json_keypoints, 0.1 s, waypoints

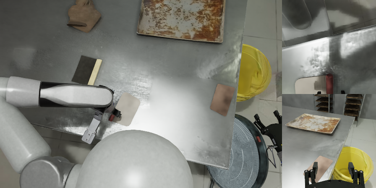R 361 -434 205, 88 38 -28, 40 -92 1, 69. L 263 169 48, 0 0 -100, 20 98 0, 46. Camera 119 -2 1009, 26 6 -96, 23 -97 0
{"right": {"points": [255.1, -479.5, 238.3, 343.4, -393.1, 204.5, 378.9, -475.1, 205.5]}, "left": {"points": [263.4, 168.9, 167.8, 269.8, 200.7, 47.7, 256.6, 136.5, 47.9]}}

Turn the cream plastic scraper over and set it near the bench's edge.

{"left": {"points": [264.5, 165.7, 156.6, 270.1, 196.9, 36.4, 257.1, 133.4, 36.8]}}
